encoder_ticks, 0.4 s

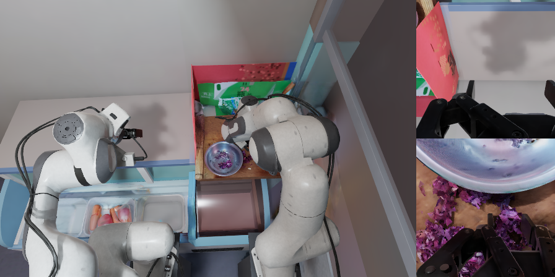R joints 16 24 -5 -130 3 152 59, 521 -152 28, -2 -1 -100, 78 62 -2, 40. L joints 3 -64 9 -160 4 126 4, 345 314 405, 48 0 -88, -3 100 -2, 87. Camera -102 -1 1136, 51 2 -86, 0 -100 -2
2235,2318,1989,571,2078,3775,2719,40,2085,1324,2148,224,2088,3477,2096,87

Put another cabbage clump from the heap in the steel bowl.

2232,2339,1995,575,2084,3805,2712,40,2085,1324,2148,224,2088,3477,2096,87
